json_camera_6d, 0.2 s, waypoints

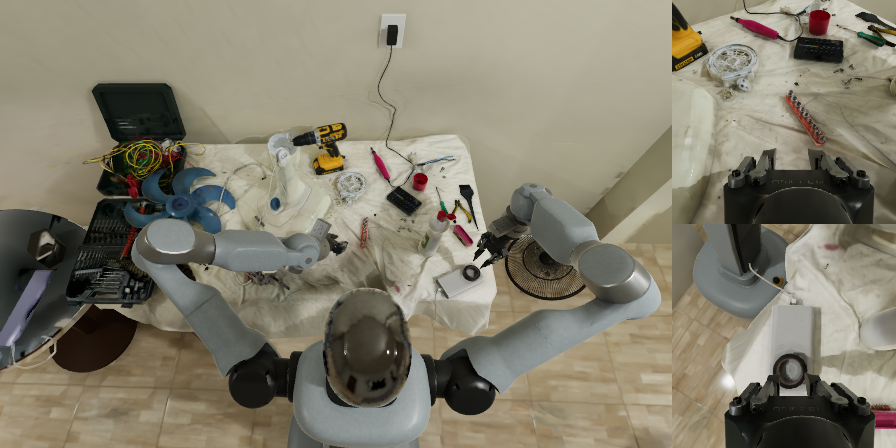R 449 124 1280, -20 60 77, -48 -75 46, 29. L 20 52 1353, 40 -8 92, 82 49 -31, 39. Camera 1273, -2 -51 -86
{"right": {"position": [0.449, 0.124, 1.280], "rotation": [-0.856, 0.277, -0.437, -0.477, -0.748, 0.461], "gripper": 0.029}, "left": {"position": [0.020, 0.052, 1.353], "rotation": [0.422, -0.870, -0.254, 0.816, 0.487, -0.313], "gripper": 0.039}}

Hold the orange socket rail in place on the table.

{"right": {"position": [0.450, 0.124, 1.280], "rotation": [-0.856, 0.284, -0.432, -0.480, -0.747, 0.460], "gripper": 0.028}, "left": {"position": [0.033, 0.057, 1.358], "rotation": [0.377, -0.893, -0.246, 0.855, 0.438, -0.280], "gripper": 0.038}}
